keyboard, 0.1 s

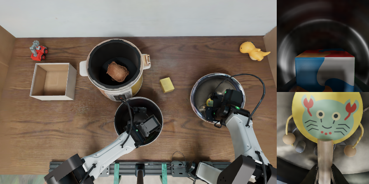R 369 801 107, 11 99 13, 99 -10 -12, 15. L -6 815 59, 2 95 31, 100 1 -10, 51. Camera 858, -1 96 27, 100 1 0

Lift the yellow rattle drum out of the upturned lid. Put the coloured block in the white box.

R> d1 r9 w9 i1 x6 L> d5 r12 w4 i1 l1 x5
